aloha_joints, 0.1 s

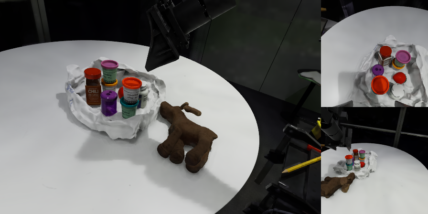R joints 13 103 80 -18 -12 -11, 462 137 188, 67 38 -64, 49 -87 0, 74. Camera 201 482 360, 45 -69 -56, -78 -61 14
[0.229, 1.791, 1.391, -0.314, -0.217, -0.186, 1.00]

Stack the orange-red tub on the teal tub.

[0.246, 1.742, 1.353, -0.368, -0.160, -0.129, 1.00]
